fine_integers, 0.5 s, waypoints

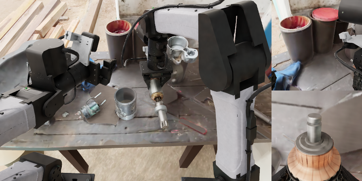R 334 -53 70, -11 0 -99, 17 -99 -2, 45. L 320 119 209, 87 -39 -28, -42 -91 -3, 93. Camera -90 -7 567, 62 3 -78, 4 -100 -1
33354,-5322,7012,-31195,-2712,1794,4477,31983,11909,20884,22869,-5278,17183,9262

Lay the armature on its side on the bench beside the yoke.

31656,-6187,7031,-31405,-2699,2914,0,31975,11909,20856,22871,-5282,17180,9332
